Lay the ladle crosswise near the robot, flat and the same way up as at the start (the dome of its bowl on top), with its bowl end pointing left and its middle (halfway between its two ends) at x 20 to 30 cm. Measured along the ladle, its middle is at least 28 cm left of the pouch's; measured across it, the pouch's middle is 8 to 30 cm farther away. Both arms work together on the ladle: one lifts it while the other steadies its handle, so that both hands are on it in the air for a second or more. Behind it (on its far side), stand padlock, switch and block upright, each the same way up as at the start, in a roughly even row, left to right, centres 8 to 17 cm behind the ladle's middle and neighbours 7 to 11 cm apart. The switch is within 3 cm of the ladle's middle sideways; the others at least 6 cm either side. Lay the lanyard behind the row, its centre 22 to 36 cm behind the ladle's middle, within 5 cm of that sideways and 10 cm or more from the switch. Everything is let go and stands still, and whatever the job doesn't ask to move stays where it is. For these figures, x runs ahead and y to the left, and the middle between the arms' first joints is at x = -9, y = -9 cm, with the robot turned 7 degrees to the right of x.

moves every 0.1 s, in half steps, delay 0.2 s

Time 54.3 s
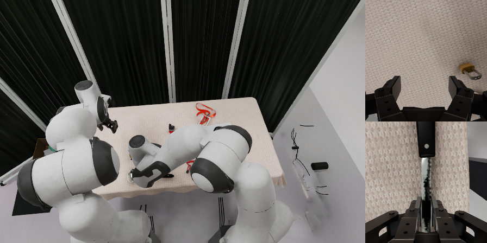C556 R452781354498600495499495400011e529641315 L403741398500600500597500477061e435624297

hold
hold
R500502500498500499527
R498502499498500499527
R498502499498500499526
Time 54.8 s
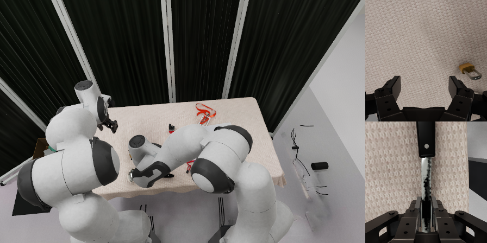C556 R452781354498600495499495400012e529641315 L403741398500600500597500477061e435624297

R498502499498500499517
R498502499498500499508
hold
hold
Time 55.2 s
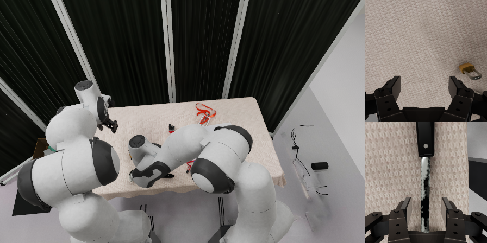C556 R452781354498600495499495400038e529641315 L403741398500600500597500477061e435624297

hold
hold
hold
R496500502
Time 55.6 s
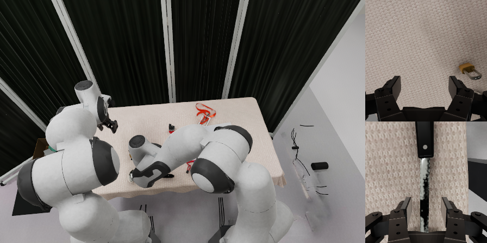C556 R453781354499600494499494400038e529641315 L403741398500600500597500477061e435624297

R496500502
R496500502
R497502500
R502486501 L528506509
R506468499 L557512518500502500500
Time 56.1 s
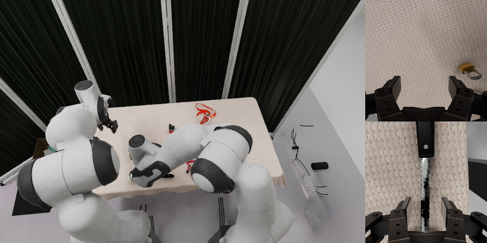C556 R452781354499600494499494400038e529641315 L403741398500600500597500477061e435624297

R507460500 L570514523
R532450504500500503510 L587520531
R555446507502500501510 L595526534
R580446508502500501507 L595530537501502498500
R576460503 L573526530
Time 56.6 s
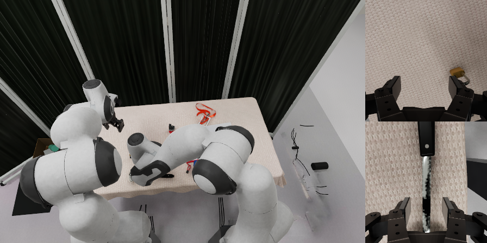C556 R453776356499600495498495400048e531638313 L414742401500600500597500476061e436624298

R584468499500500500511 L571526532
R591474496502500501511 L573524536
R601476496502500501511 L586524543501500498500
R584480496 L572520537
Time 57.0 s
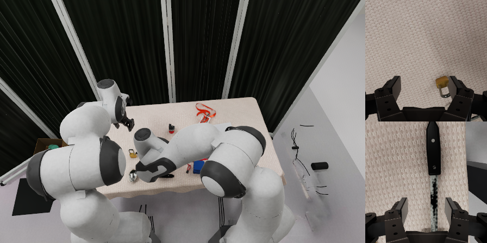C556 R462772358500600495497495400056e537634310 L424745403500600500597500474061e438625300

R586480500502500504510 L577524541
R589482502504502505510 L580524541
R598484504505502504510 L587526544500500500500
R580488503505500504500 L571524539
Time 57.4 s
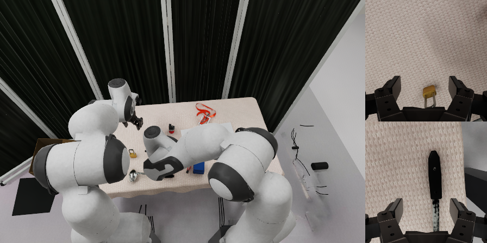C556 R473770359501600495496495400068e542631307 L435747407500600500596500473061e440626304

R585486504505500504511 L575524540
R586486505505500504511 L577526541
R598486507506502505510 L586526545500500500500
R580488503506502505500 L570524540
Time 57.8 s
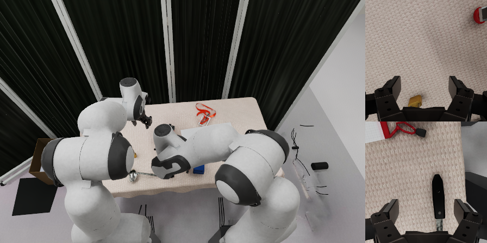C556 R484769361501600495495495400077e546628303 L446749411500600500596500473061e442627308

R585488504506502505505 L574526541
R588486504508500503506 L576526543500502500500
R598486507508500503500 L586528545
R580488503506500502500 L571524539
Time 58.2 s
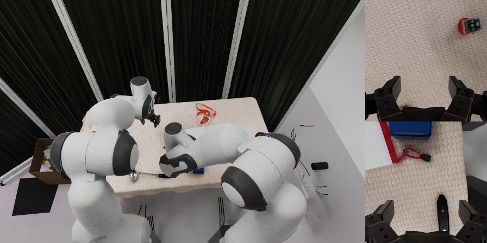C556 R494768363501600496493496400085e550626300 L456751415500600500596500472061e444630312

R585490504505502504500 L575528540
R585492504506502505500 L579532542
R589494505506502505500 L581534542500502500500
R580496503508500503500 L572532537
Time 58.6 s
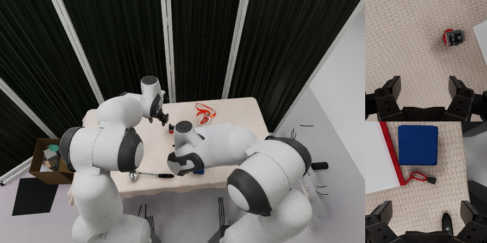C556 R505767365501600496492497400085e553624297 L467754418501600500596499471061e447632317

R567504501506500502500 L560538533
R554512498506500502500 L547540531
R545518497506498502500 L537540528
R540520497506498502500 L533538525
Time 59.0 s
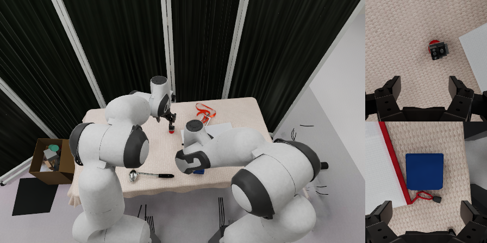C556 R514767366501600497490497401085e555624295 L476758421501600500595499470061e450636322

R537518498506498502500 L530534523
R533518500 L530528520
R530518500 L528524519
R529518502 L527524518
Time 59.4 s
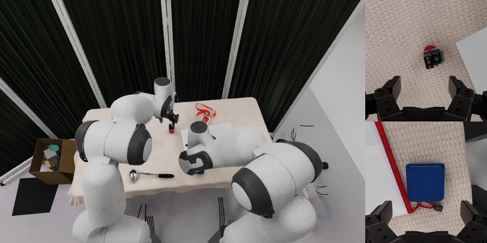C556 R518769366500600498490498401085e556624296 L478762423501600500595499470061e451638325

R529520502 L527524518
R528520503 L524522518
R524518501 L521518516
R520514500 L516514515
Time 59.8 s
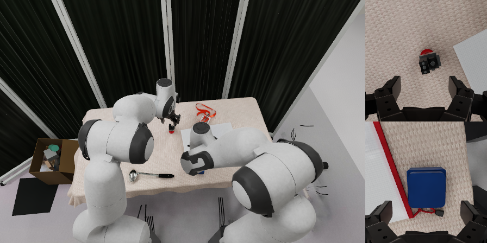C556 R520770366500600498489498401085e556624296 L480764424501600500595499470061e452640326

R517512501 L515510514
R514510501 L513510512
R514510501 L514508511
R516510499 L513508510
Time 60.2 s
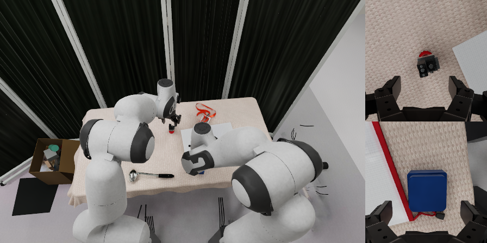C556 R520770366500600499490499401085e556624297 L481765424501600500595499470061e453640327

R511508498 L510508507
R506504499 L505506504
hold
hold
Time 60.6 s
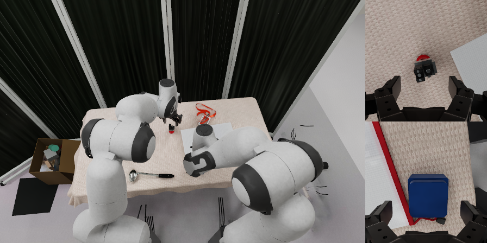C556 R522772366500600500491500400085e556624297 L483766426501600500596499470061e453641328

L497496498
L497496498
L497496498
L497496498
L497496498
L497496498
L497496498
L497496498
L501500506500488500500
L504504511499474502500
L506510512499462502500
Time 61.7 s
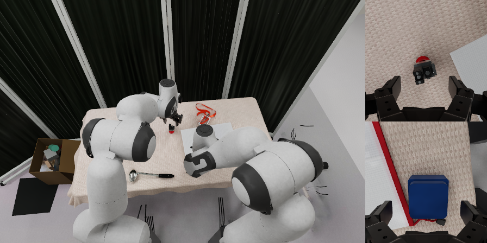C556 R522772366500600500491500400085e556624297 L483766426501600500596499471061e453642329

L507516510499458502500
L508540506499466502500
L509560504497478500500
L511570506498488499500
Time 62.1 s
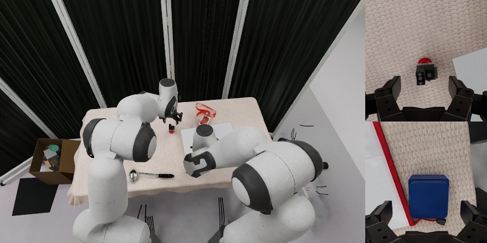C556 R522772366500600500491500400085e556624297 L482766427500600501599500490061e454643329

L510572507498492499500
L508564506
L506552502
L508534503
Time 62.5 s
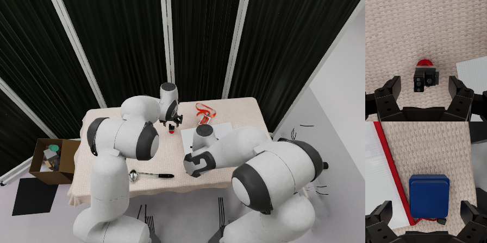C556 R522772367500600500491500400085e556624297 L482775426499600500600501494061e455645332

L509520504
L509512504
L509508504
L509508504
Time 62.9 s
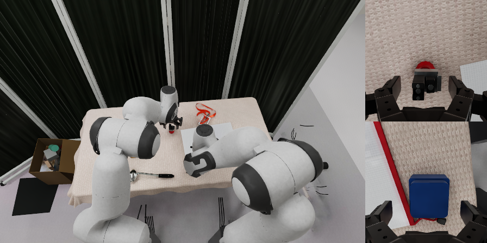C556 R522772367500600500491500400085e556624297 L482778426499600500600501495061e456647334

L508508503
L503508502500500497460
L502506501500500497460
L499502502500502500460
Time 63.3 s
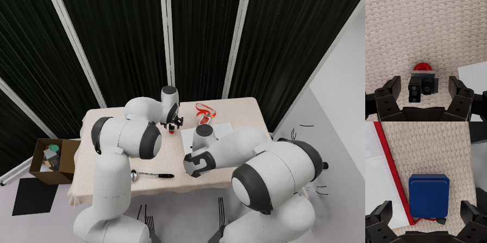C556 R522772366500600500491500400085e556624297 L484779426499600500600501496058e457648334

L497500500500502500460
L500496500500502500460
L498498499500502500468
L500498497500502500467
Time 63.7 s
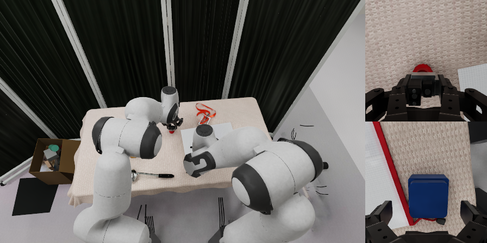C556 R522772366500600500491500400085e556624297 L484779427500600500600500496033e457648334

L500498497500502500467
hold
hold
hold
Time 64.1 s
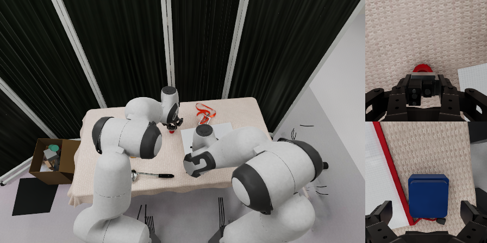C556 R522772366500600500491500400085e556624297 L484779427500600500600500495033e457648334

hold
L498482499
L498466499
L498432499
L498402496
L497412490
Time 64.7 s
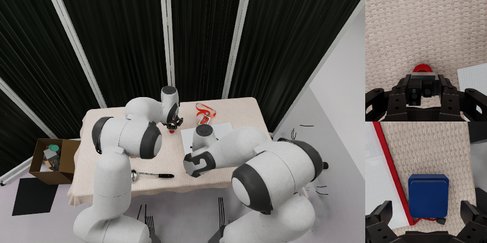C556 R522772366500600500491500400085e556624297 L484778427500600501600500495033e457647333

L495434486
L495464484
L495488481494500501490
L496498479494500501490
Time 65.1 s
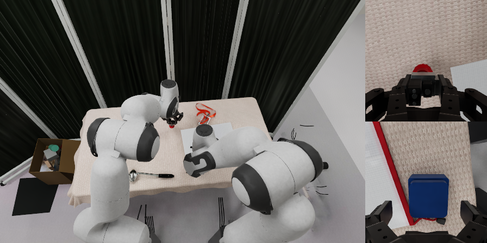C556 R522772366500600500491500400085e556624297 L484767429500600503600500495033e456643330

L495498484
L497496488
L498492493
L498492496
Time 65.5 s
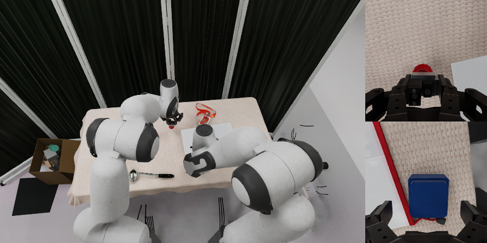C556 R522772366500600500491500400085e556624297 L484768427500600500600500495033e456643329

L498492499
L500496500
hold
hold
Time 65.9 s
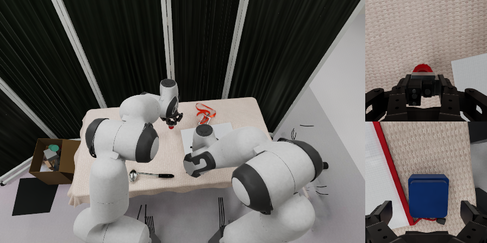C556 R522772366500600500491500400085e556624297 L483766426500600500600500495033e455642329

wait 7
L481502478500498500490
L464500455500494500490
L460500450
L453494436501492498490
L449488428504492498490
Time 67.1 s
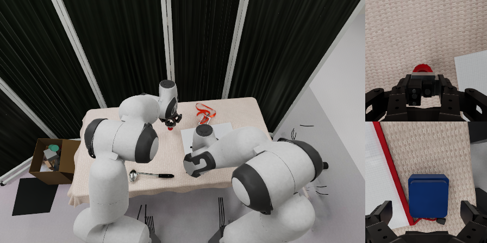C556 R522772366500600500491500400085e556624297 L480768422499600498600501497033e455640327

L445486423504492498490
L440486417506492499490
L437486414507492498490
L440488417507492498490
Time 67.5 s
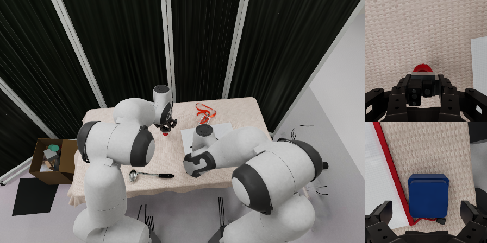C556 R522772366500600500491500400085e556624297 L473767413499600497600501500033e452636321

L439490416507492498490
L439494416507492498490
L442496418507492498490
L443506419507492498490
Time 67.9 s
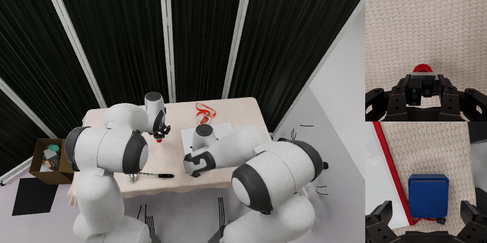C556 R522772366500600500491500400085e556624297 L465767401499600498600501505033e449631313

L447514424506492499490
L454518435506492499490
L467514455506496499490
L478518473507496498490
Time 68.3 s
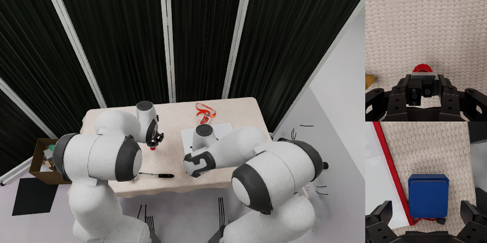C556 R522772366500600500491500400085e556624297 L457770390499600497600501509033e446628308

L485520486507498498490
L489524492507498498490
L489526494
L491524498
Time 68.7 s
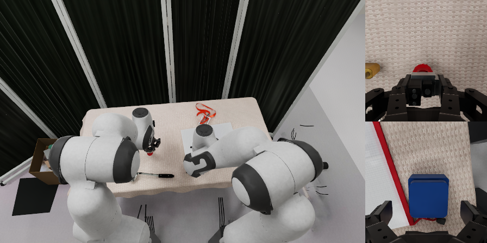C556 R522772366500600500491500400085e556624297 L454772385500600498599500511033e446627306

L492524504
L494524508
L496526509
L497528510
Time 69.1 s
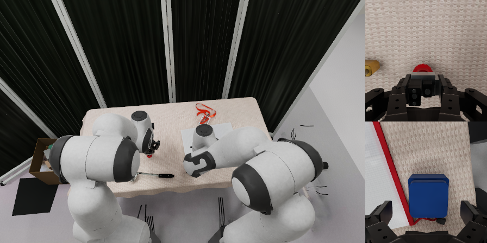C556 R522772366500600500491500400085e556624297 L453775384500600498599500512033e446627307

L497528510
L497522510
L497516510
L499510512
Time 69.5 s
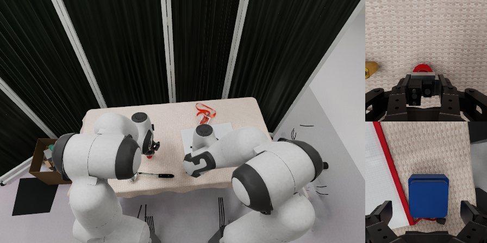C556 R522772366500600500491500400085e556624297 L453777384500600498599500512033e446628309

L499508512
L500506510
L501506506
L502504504
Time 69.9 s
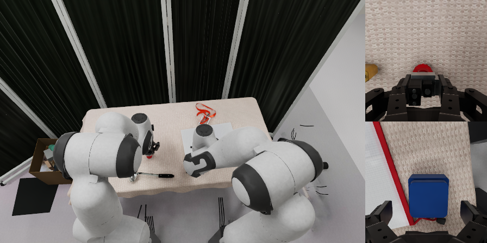C556 R522772366500600500491500400085e556624297 L453778385500600500599500512033e446629311

hold
hold
hold
hold
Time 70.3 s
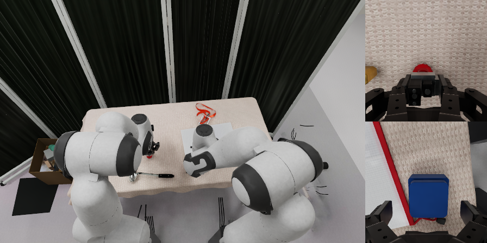C556 R522772366500600500491500400085e556624297 L453779385500600500599500511033e446629311

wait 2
R502522497 L500498503500500500529
R504546495 L499498502499500502529
R504560495 L500498500499500502529
R502572497 L500500497499500502522
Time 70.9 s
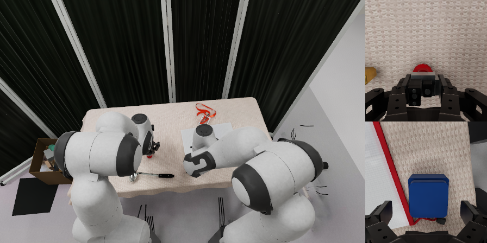C556 R522772366500600500491500400085e556624298 L453779385500600501599500511040e446629311

R500570500 L498480496499500502514
R499562502 L498460496497500500505
R496546505 L488434486
R495532506 L478410476
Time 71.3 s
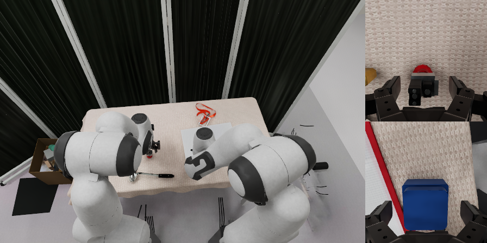C556 R523779365500600499491499400085e555626303 L453778386500600501599499511062e446628310

R496520509 L475410471
R494516511 L460414454
R494514511 L446422436
R494514511 L442436428
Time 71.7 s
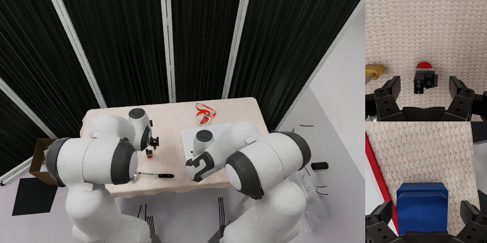C556 R523782364500600499490499400085e554627306 L451768386501600501599499512062e444625302

R496514509 L432444418
R497512508 L430448414
R496508505 L433456416
R498504503500500500460 L433458414
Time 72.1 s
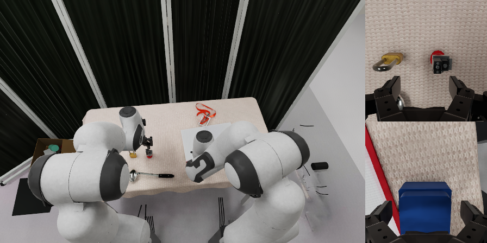C556 R523783365500600500491500400085e553628308 L443760379501600500599499513062e441622290

R499500502500500500460 L429460411
R500496500500500500460 L434464415
R501496498500500500460 L455474433
R501496498500500500460 L476482449
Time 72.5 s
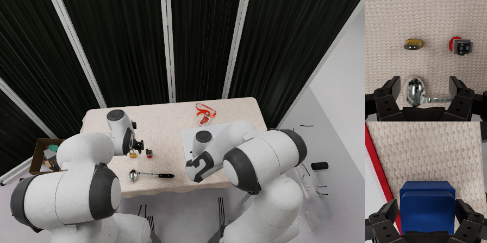C556 R522784366500600500491500400062e553629309 L433755371501600500599499513062e438621279

R502496497500500500460 L492490464
R502496497500500500460 L499496472
R502496497500500500460 L497498475
R502496497 L498500476
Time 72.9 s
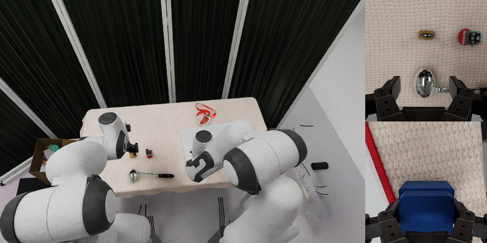C556 R522784366500600500491500400058e553629309 L430753368502600501599498513062e437621273

R502480497 L499498479
R502464497 L498496486
R502452497 L499496492
R502446494
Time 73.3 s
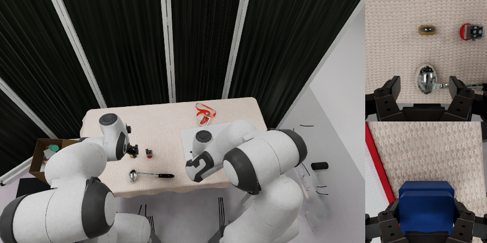C556 R522783366500600500491500400058e553628308 L430753365500600499599500511062e437621271

R503446492
R503452490
R507460488 L502502504
R508466486 L502502504
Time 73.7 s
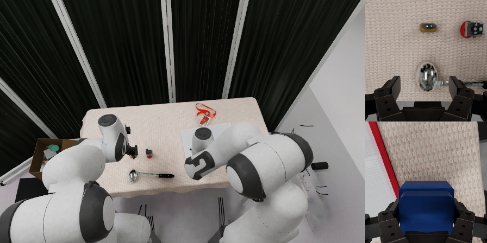C556 R522777367500600501490501400058e555626303 L430753364500600500599500511062e437621269

R507470485 L502502504
R507472485 L502502504
R507474485 L502502504
R507480485 L502502504
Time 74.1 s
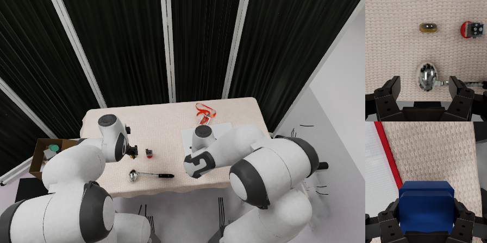C556 R522773368500600501490501400058e556625300 L430753364500600500599500511062e437621269

R507484485 L502502504
R507490485 L500502503
R507492485 L500502503
R505492486 L498502503
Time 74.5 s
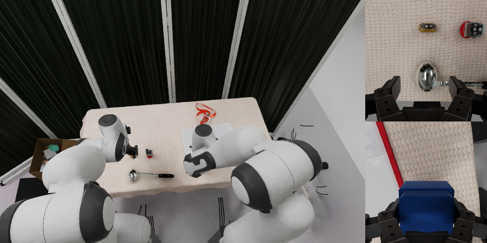C556 R522772367500600501490501400058e556624298 L430753364500600500599500511062e437621269

R505492486 L498502503
R506492489 L499500504
R508494493 L499500504
R505496496 L499498504
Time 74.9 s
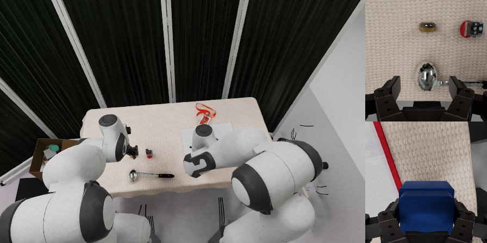C556 R522771366500600500491500400058e556624297 L430753364500600499599500511062e437621270

hold
hold
hold
hold
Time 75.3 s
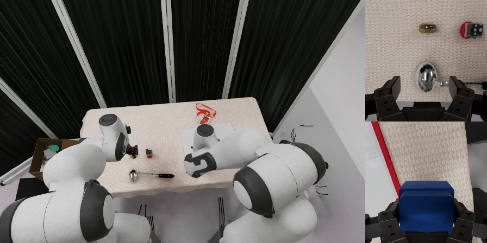C556 R523771365500600500491500400058e557623295 L430753365500600500599500511062e437621270

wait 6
R471502515500498500490
R444500528500494500490
R437500533500494500490
R421502541498492499490
R413506545498492499490
R408508548498492499490
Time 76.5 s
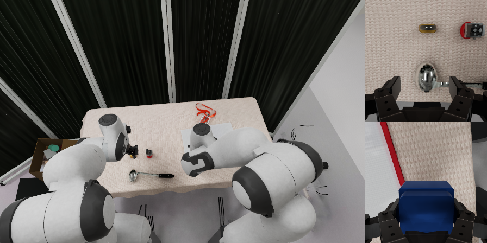C556 R517769368499600501494501400058e555624297 L430753365500600500599500511062e437621270

R403510552500490497490
R402510553498490496490
R403512555499490494490
R402514556499490494490
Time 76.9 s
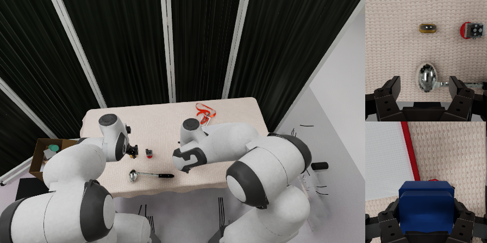C556 R504768373498600500500500400058e552627303 L430753365500600500599500511062e437621270

R402516559501490496490
R404518557501490496490
R406530557501490496490
R412538553501492496490
